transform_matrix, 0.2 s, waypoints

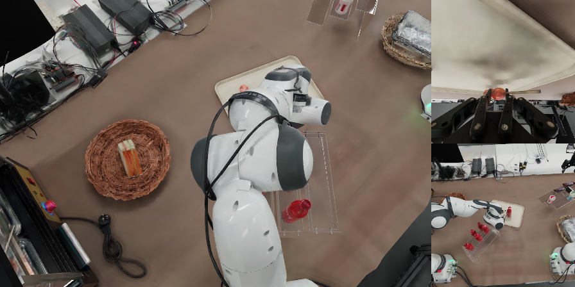R 506 -476 36, 77 8 -64, -11 99 0, 34. Camera 147 10 1018, 28 -26 -92, -66 -75 0
matrix: -0.634 -0.110 0.765 0.506 -0.071 0.994 0.084 -0.476 -0.770 -0.001 -0.638 0.036; gripper: 0.034

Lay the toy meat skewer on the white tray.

matrix: -0.639 -0.115 0.761 0.512 -0.072 0.993 0.090 -0.479 -0.766 0.003 -0.643 0.024; gripper: 0.000
